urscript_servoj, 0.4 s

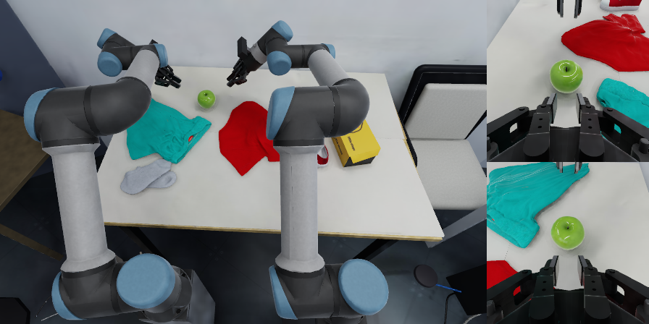R joints -177 -38 57 -110 -49 -90, 788 94 142, -4 66 -75, 100 5 0, 25. L joints -172 -37 57 -101 -137 98, 779 319 137, 0 -74 -67, -100 -5 5, 25. Camera -125 20 953, 54 1 -84, 3 -100 0
servoj([-3.0836, -0.6561, 1.0009, -1.9181, -0.8499, -1.5645]) # right
rq_move(181) # right
servoj([-2.9952, -0.6444, 0.9938, -1.7625, -2.3901, 1.7128]) # left
rq_move(179) # left

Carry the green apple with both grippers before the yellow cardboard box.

servoj([-3.0747, -0.6262, 1.0170, -1.9743, -0.8499, -1.5535]) # right
rq_move(182) # right
servoj([-3.0034, -0.6196, 1.0263, -1.8263, -2.3915, 1.7021]) # left
